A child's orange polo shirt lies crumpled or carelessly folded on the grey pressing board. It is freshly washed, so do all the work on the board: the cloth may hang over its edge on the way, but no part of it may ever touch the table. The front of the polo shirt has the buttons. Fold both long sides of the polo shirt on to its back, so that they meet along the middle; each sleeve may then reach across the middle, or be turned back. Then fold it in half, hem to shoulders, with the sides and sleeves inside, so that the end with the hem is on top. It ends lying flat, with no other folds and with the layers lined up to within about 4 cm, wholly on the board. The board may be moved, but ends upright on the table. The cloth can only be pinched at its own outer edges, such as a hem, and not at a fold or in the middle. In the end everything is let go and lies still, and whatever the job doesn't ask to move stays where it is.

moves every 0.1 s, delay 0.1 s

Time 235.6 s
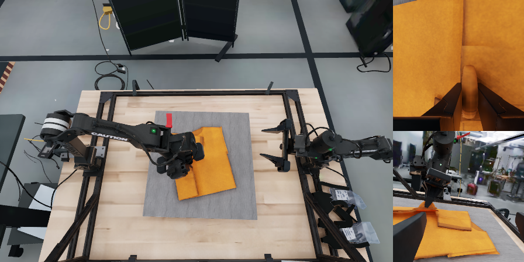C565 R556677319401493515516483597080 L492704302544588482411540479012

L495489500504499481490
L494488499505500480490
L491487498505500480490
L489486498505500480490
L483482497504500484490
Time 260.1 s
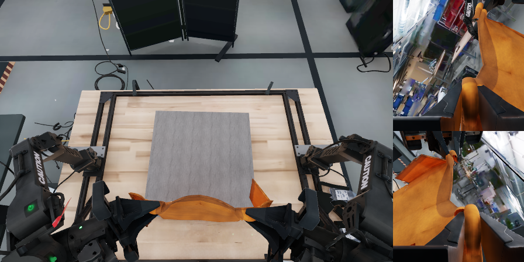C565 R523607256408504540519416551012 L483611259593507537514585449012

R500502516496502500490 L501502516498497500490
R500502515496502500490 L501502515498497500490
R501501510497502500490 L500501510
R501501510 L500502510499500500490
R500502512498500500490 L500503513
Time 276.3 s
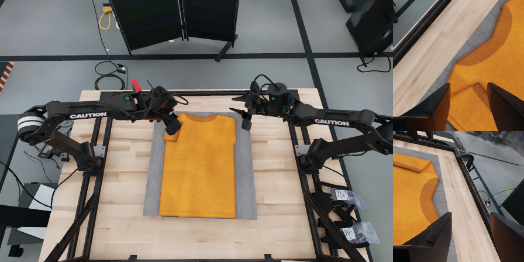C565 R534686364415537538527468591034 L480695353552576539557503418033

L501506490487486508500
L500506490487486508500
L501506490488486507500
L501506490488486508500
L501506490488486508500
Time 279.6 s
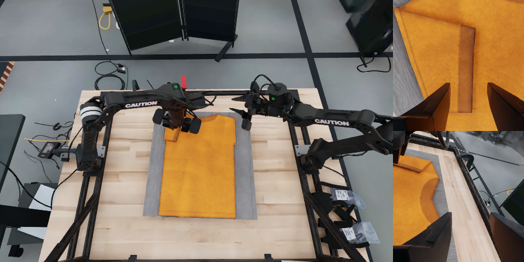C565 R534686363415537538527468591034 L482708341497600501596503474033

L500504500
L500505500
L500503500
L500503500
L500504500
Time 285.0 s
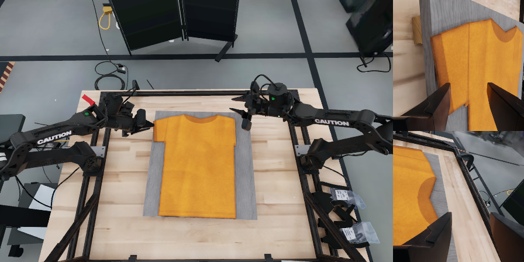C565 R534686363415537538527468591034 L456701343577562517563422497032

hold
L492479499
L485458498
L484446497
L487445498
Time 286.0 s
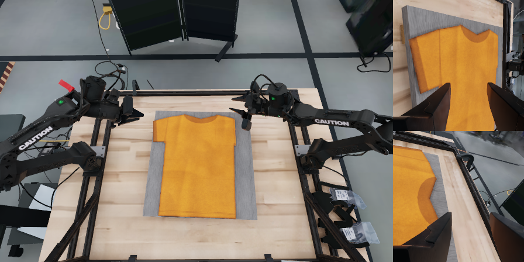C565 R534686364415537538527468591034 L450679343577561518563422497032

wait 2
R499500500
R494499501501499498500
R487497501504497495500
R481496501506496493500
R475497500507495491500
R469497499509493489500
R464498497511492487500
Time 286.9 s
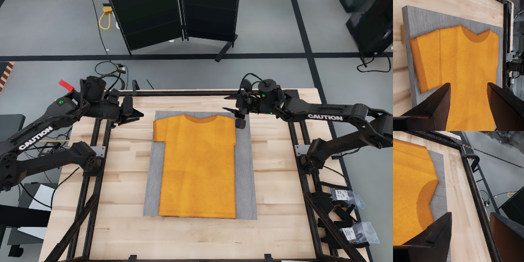C565 R527685364417542536519460590034 L450679343577561518563422497032

R460498495512490486500
R457499491513489485500
R456502488514488484500
R454503483515486484500
R454506480516485483500
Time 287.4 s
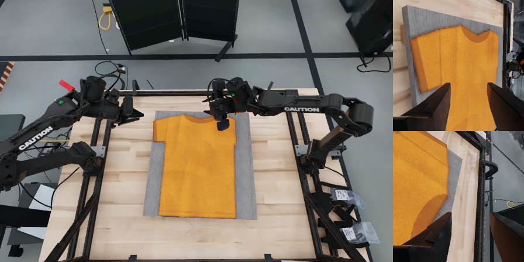C565 R506684360422555531490440580034 L450679343577561518563422497032

R456508477517484483500
R458511472517484484500
R461513470517484484500
R464514468517483484500
R468514467516483485500
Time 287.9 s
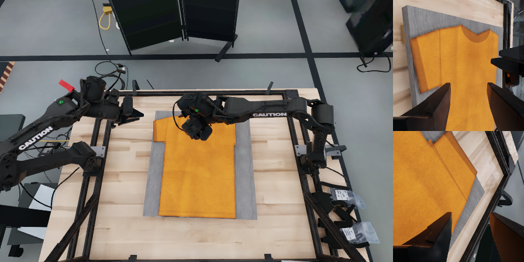C565 R482690345433569527448430549034 L450679343577561518563422497032

R473515468515484487500
R478515469514485488500
R482514472513487489500
R487513474511488490500
R490511479508491492500
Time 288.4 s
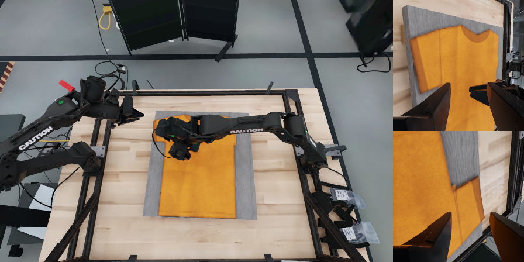C565 R470697329441576528425436515034 L450679343577561518563422497032

R494508485506493495500
R497505492504496497500
R499504496
hold
hold
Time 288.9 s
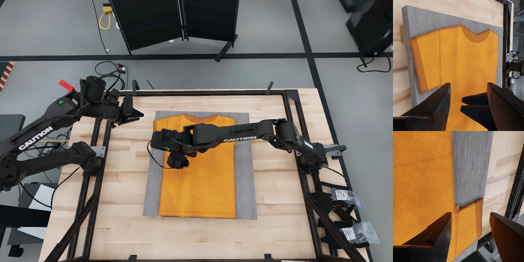C565 R468700324444578528420440503034 L450679343577561518563422497032

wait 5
R498501500
R497501498
R496502498
R497502499
R497502500
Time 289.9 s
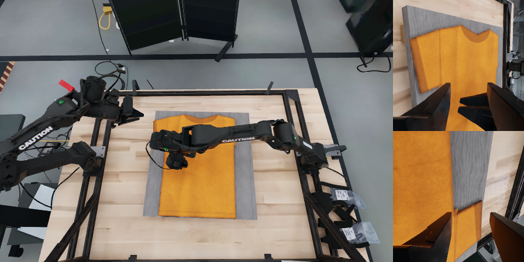C565 R467701324444578528420441503034 L450679343577561518563422497032

R496502498
R496502498
R497502499
R499502500
R500503500
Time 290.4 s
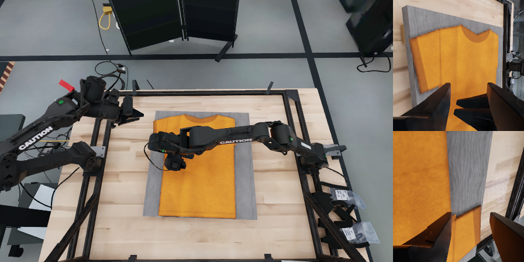C565 R466702323444578528420441503034 L450679343577561518563422497032

R500505500
R500504500
R500505499
R500505500
R500505500
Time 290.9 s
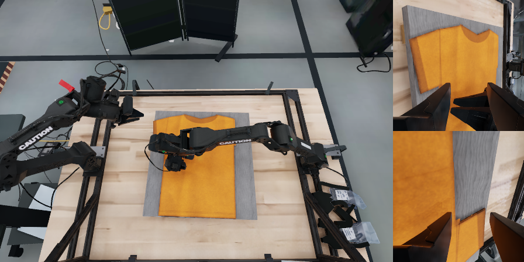C565 R466704323444578528420441503034 L450679343577561518563422497032

R500505500
R500505500
R500504501
R500505500
R500504500
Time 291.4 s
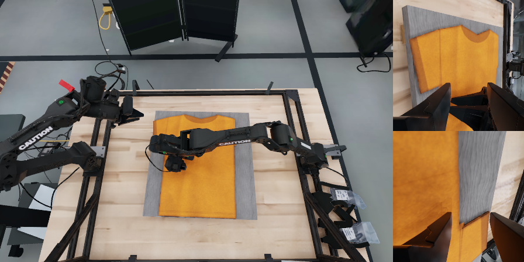C565 R466706323444578528420441503034 L450679343577561518563422497033

R500505500
R501505500
R500505500
R500504500
R500500500
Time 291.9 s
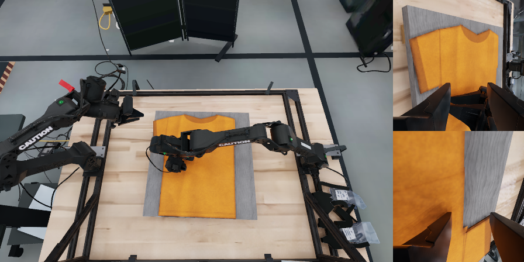C565 R466708323443577528420440503034 L450679343577561518563422497033

R500500500
hold
hold
R498501500500500501467
R497502500500500500467
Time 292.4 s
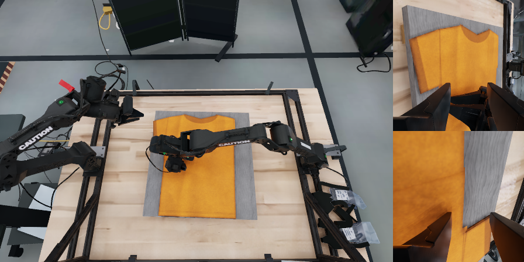C565 R466708323444578528420440503034 L450679343577561518563422497033

R496503500500500500479
R497503500500500500490
R499503500500500500490
R500504500500500500490
hold
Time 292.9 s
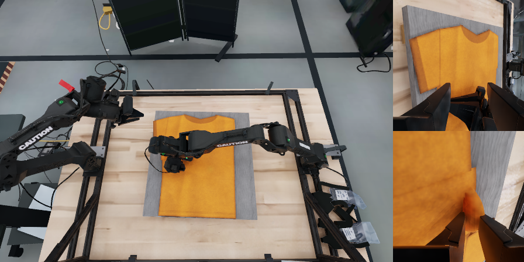C565 R464710323444577528420440503011 L450679343577561518563422497033

hold
hold
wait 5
R502493500
R504487500
R509477500500500503490
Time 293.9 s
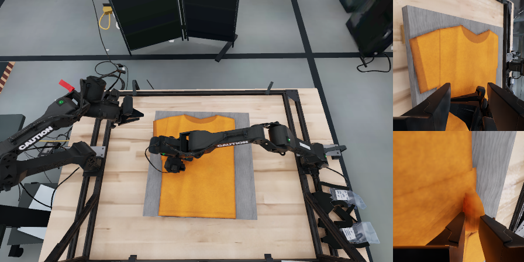C565 R465709323444578529420441503011 L450679343577561518563422497033

R512469499500500507490
R514472499500500514490
R515477500501500519490
R517479500501500521490
R520478499501500520490
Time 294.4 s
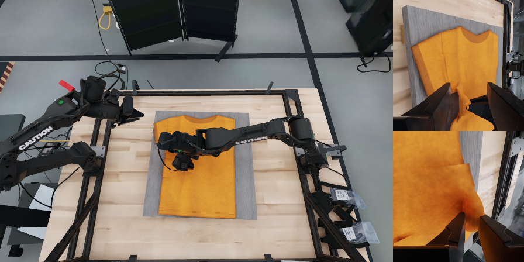C565 R471698323430565529433426503011 L450679343577561518563422497033

R520480499501499512490
R519484500500500505490
R515486499
R513491500
R512493499
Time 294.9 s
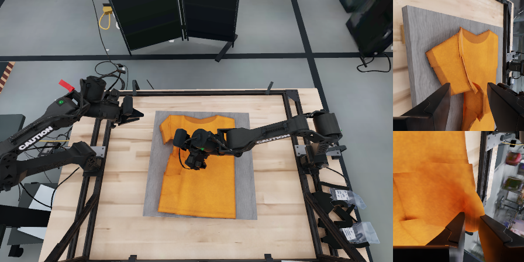C565 R480690322421554529444417503011 L450679343577561518563422497033

R513495499
R513499500
R513499500
R513501499
R513500500
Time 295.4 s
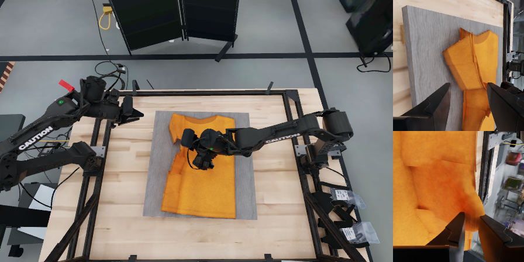C565 R486689322421554529444417503011 L450679343577561518563422497033

R512500500
R512502500
R511503500
R511504500
R510506500
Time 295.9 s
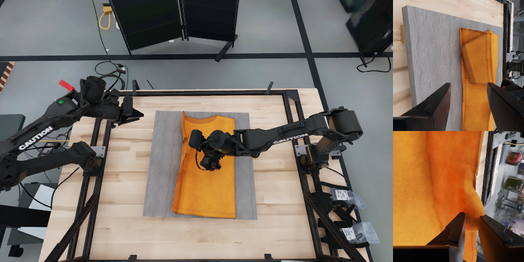C565 R493691322421554529444417503011 L450679343577561518563422497033

R508508500
R507508500
R507508500
R506509500
R505509500
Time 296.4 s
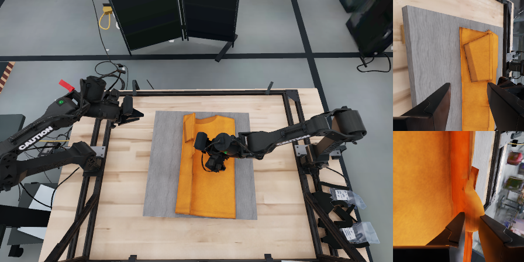C565 R497696322421554529444417503011 L450679343577561518563422497033

R503505499500500501524
R501500500501500501524
R499498500500500501519
R500498501
R500498500
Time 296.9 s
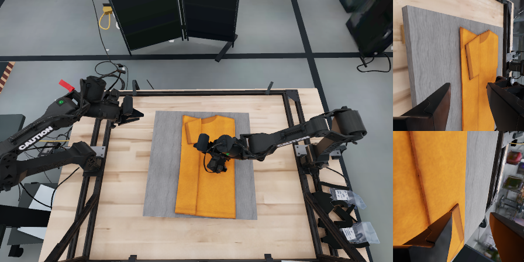C565 R499699322421553529445417503033 L450679343577561518563422497033

hold
hold
hold
hold
R511479497
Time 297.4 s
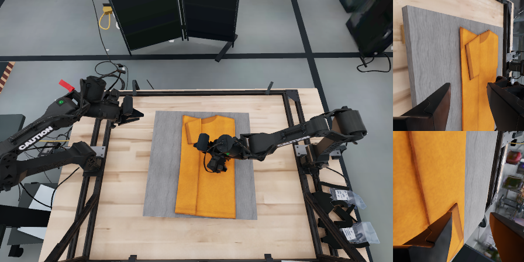C565 R499698322421553529445416503033 L450679343577561518563422497033

R522459495
R533452496
R539457498
R544462500
R545464501
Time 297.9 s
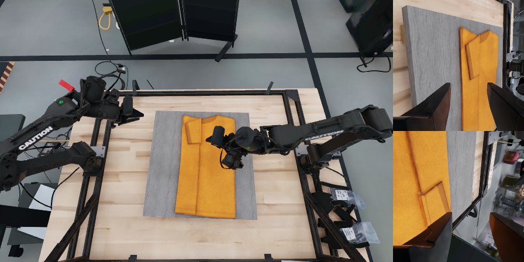C565 R512679320420553529446416503033 L450679343577561518563422497033

R546465501
R546465501
R547464502
R547465502
R547464502
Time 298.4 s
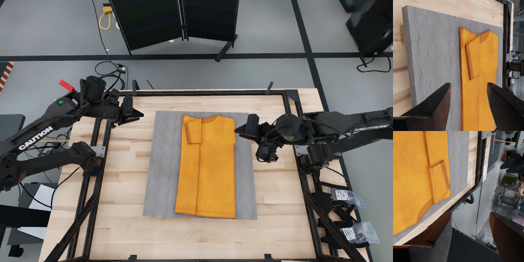C565 R533663321420553529446416503033 L450679343577561518563422497033

R546464501
R547464502
R547465502
R528479501
R509493501
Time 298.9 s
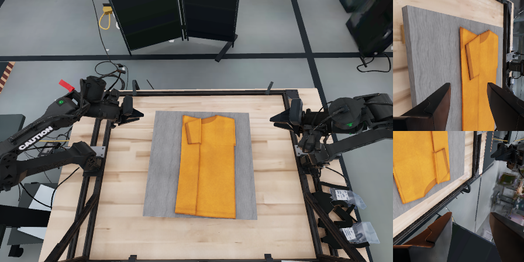C565 R556644321420552529446416502033 L450679343577561518563422497033

hold
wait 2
L501499500
L505496501499501501500
L510493504498501502500
L516490506497501502500
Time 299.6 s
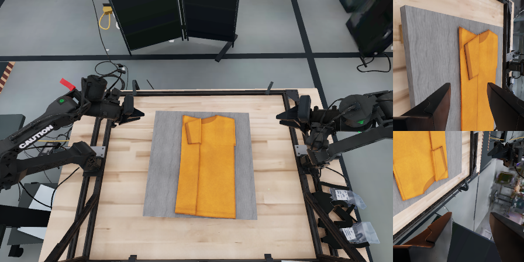C565 R559642322419551529448415503033 L451678344577562517563423497033

L523488506497501503500
L529486507497502503500
L535487507496502504500
L541489507496501504500
L548492505496502505500
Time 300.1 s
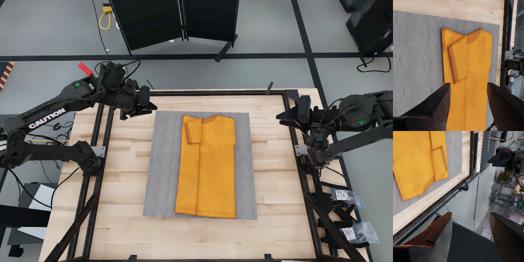C565 R559642322419551529448415503033 L463673347574566511567426499033

L554496502496502505500
L558501498497502506500
L562506493497502506500
L564511489498502506500
L564517484498502506500
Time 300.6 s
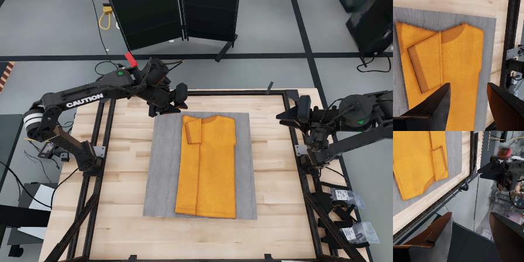C565 R559642322419551529448415503033 L494673346566575504575434501033

L562522479498502506500
L559526474498502505500
L555529470499502505500
L549532468500501505500
L543531468500501504500
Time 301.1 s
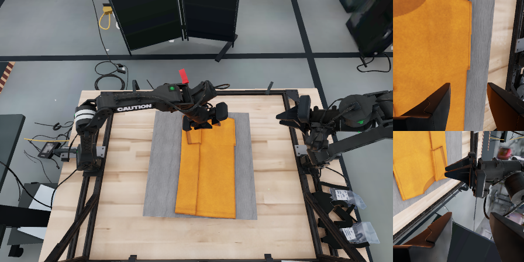C565 R559642322419551529448415503033 L523687334559581500581441499033

L536530468500501503500
L529527472500501502500
L522523476500501502500
L515517482
L509510489
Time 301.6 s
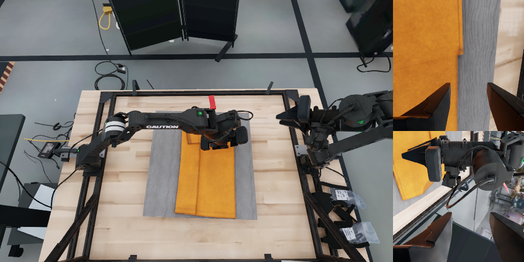C565 R559642322419551529448415503033 L537700321554584499584446497033

L504504496
hold
hold
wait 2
L501500499501500501500
L503501498
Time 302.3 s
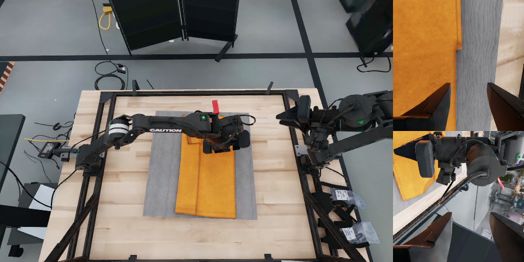C565 R559642322419551529448415503033 L540703318554584499584446497033

L503503497
L503504497
L503503498500501500500
L504503497
L504503497
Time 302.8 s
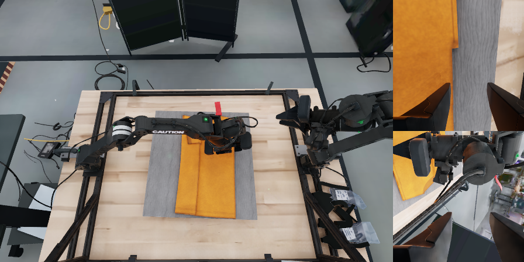C565 R559642322419551529448415503033 L541704317554584500584446496033

L501504499
L500505499
L500507499
L500504499
L499505499
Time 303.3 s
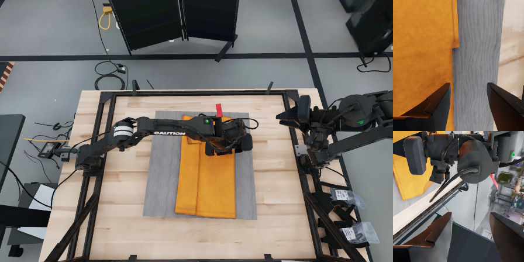C565 R559642322419551529448415503033 L542706317554584500584446496033

L499505500
L499506499
L500504500
L500505499
L500505499
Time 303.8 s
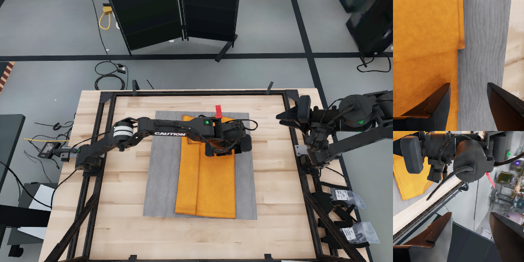C565 R559642322419551529448415503033 L542708317553585499584447496033

L499506499
L499504499
L499506499
L500500500
L500500500
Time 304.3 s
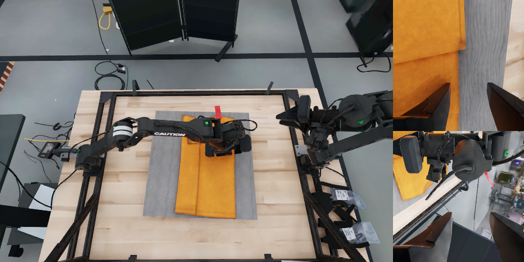C565 R559642322419551529448415503033 L542709317554584500584446496033

L500502499
L500503499
L501503500500500499467
L503504500500500500467
L503503499500500500479
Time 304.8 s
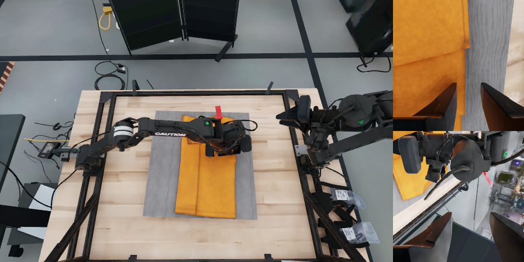C565 R559642322419551529448415503033 L542709317554584500584446496021

L502503500500500500489
L500506500500500501489
L499504499500500501489
L500502499
L500502499
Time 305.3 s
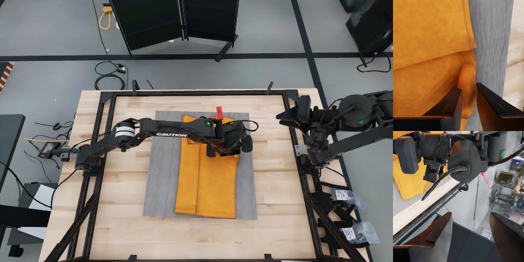C565 R559642322419551529448415503033 L543710317554584500584446496011

L500502499
L499502500
L499502499
L499503500
hold
hold
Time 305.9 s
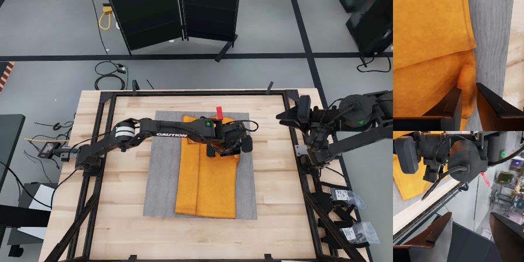C565 R559642322419551529448415503033 L543710317554584500584446496011

L498494500
L495488500
L491479501500501497490
L490470501500501492490
L489473501500500486490
L489479501499500481490
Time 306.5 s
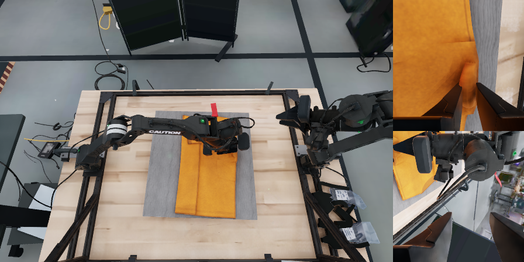C565 R559642322419551529448415503033 L539703317558581499581442495011

L488482501499500479490
L485479500499500479490
L481478501500499484490
L477478501500499489490
L474481502500499494490
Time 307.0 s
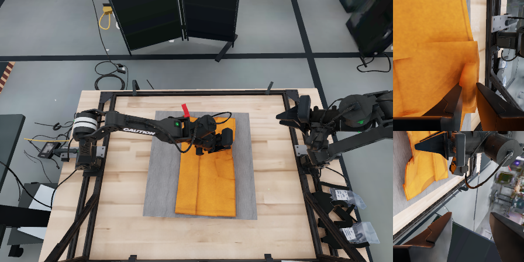C565 R559642322419551529448415503033 L531694317580560499560420497011

L473485501
L471494502
L471501501
L472509501
L475512502500499499490
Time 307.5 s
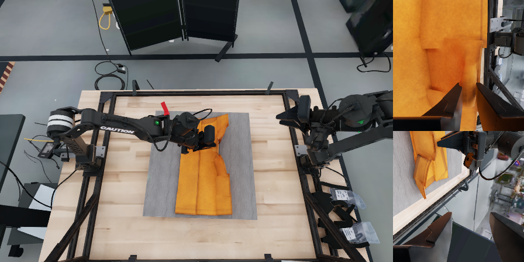C565 R559642322419551529448415503033 L517691318581558500558419498011

L480518501
L484522501
L491513500500500499523
L498501500500500499523
L501496500500500499518
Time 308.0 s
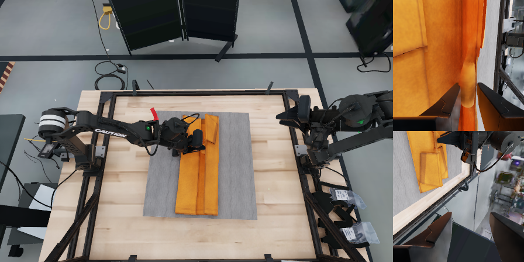C565 R559642322419551529448415503033 L509700318582558500558418498022

L501496500
L501497500
L501496500
L500498500
hold
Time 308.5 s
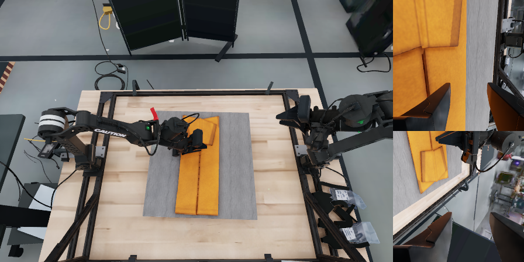C565 R559642322419551529448415503033 L509699318582557500557418498033

hold
L495489500506505501500
L490476500513510501500
L488473492516513501500
L487479484516513501500
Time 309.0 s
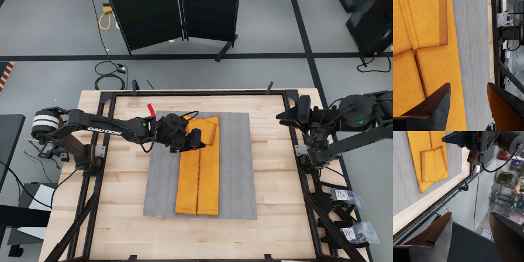C565 R559642322419551529448415503033 L507694318582558499557419488033

L489489474516513502500
L492495471516513502500
L494500468516513502500
L495502468516512501500
L496505469516512501500
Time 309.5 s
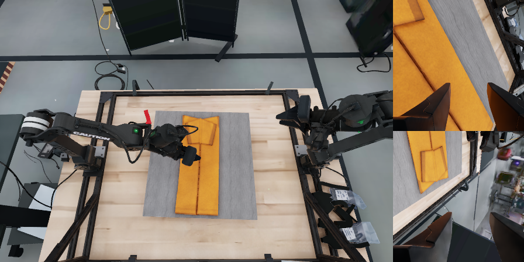C565 R559642322419551529448415503033 L502689304579561495551430451033

L496505469516513501500
L496507469516513502500
L496507469516512502500
L497506469516512501500
L497506469516513502500
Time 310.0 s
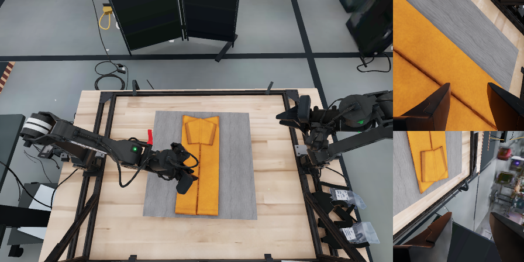C565 R559642322419551529448415503033 L499693288576564494538448423033

L497506469516513502500
L496507469516513502500
L496507469517513501500
L496508469516513501500
L498504482510507501500
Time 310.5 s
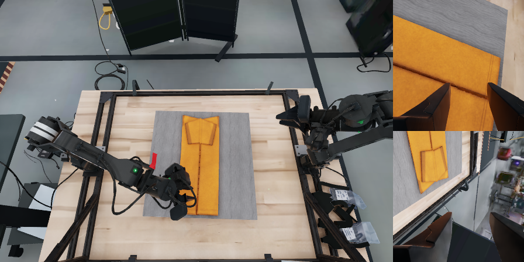C565 R559642322419551529448415503033 L497697272573568495518474405033

L499505485508506501500
L499506484509507501500
L498507482510508501500
L498505489506505501500
L499507494505504501500
